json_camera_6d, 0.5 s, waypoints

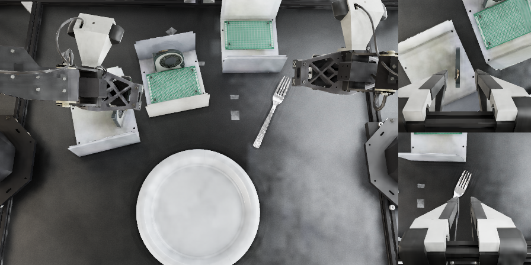R 224 -119 701, -17 -17 97, 99 -3 16, 14. L -169 -81 713, 7 -6 100, 98 17 -6, 35. Camera 788, 1 -29 -96
{"right": {"position": [0.224, -0.119, 0.701], "rotation": [-0.003, -0.986, -0.170, 0.986, -0.031, 0.164], "gripper": 0.014}, "left": {"position": [-0.169, -0.081, 0.713], "rotation": [0.163, -0.984, -0.072, 0.984, 0.168, -0.060], "gripper": 0.035}}

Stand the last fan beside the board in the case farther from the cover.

{"right": {"position": [0.224, -0.119, 0.701], "rotation": [-0.002, -0.985, -0.170, 0.986, -0.031, 0.165], "gripper": 0.013}, "left": {"position": [-0.175, -0.070, 0.736], "rotation": [0.182, -0.981, -0.066, 0.982, 0.185, -0.030], "gripper": 0.036}}
